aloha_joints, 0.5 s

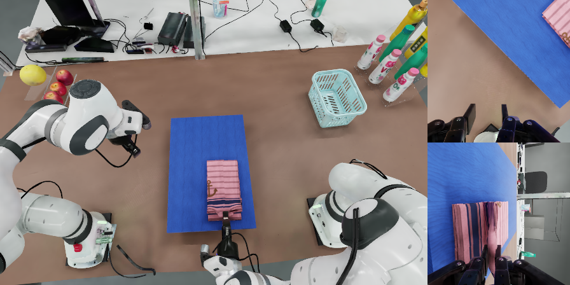R joints -28 -33 146 -120 -40 101 54, -14 -62 147, 94 -4 -33, 33 -1 95, 12. L joints -16 -49 -30 -147 -23 102 16, 205 261 331, 0 0 -100, -72 -69 0, 40. Camera -193 -24 1134, 45 -1 -89, -7 -100 -2
[-0.272, -0.848, -0.531, -2.573, -0.393, 1.779, 0.276, 0.45, -0.496, -0.582, 2.546, -2.100, -0.705, 1.763, 0.937, 0.13]

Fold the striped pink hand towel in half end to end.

[-0.272, -0.848, -0.531, -2.573, -0.393, 1.779, 0.276, 0.45, -0.481, -0.712, 2.556, -2.026, -0.667, 1.738, 0.961, 0.00]
